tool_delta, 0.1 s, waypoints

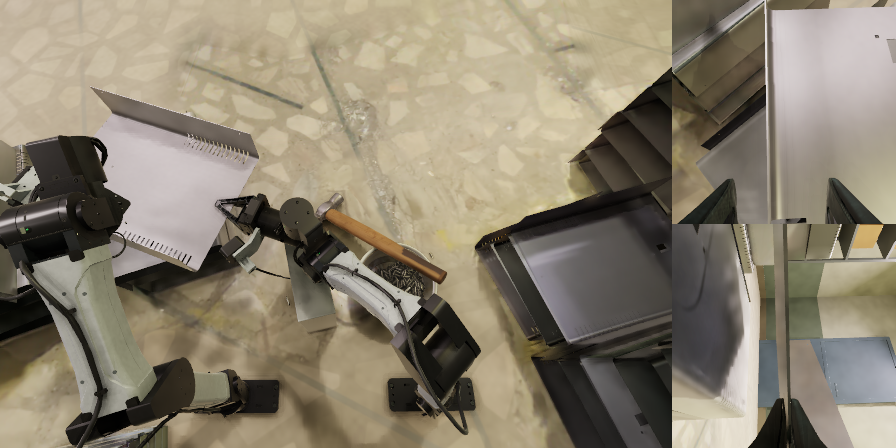R -231 576 288, -94 -3 34, 3 -100 -2, 3. L -432 503 225, -65 70 28, 38 -1 92, 45. Camera 881, -1 92 40, 100 1 0

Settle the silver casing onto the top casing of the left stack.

R502527497488501495497 L495496506502497500499
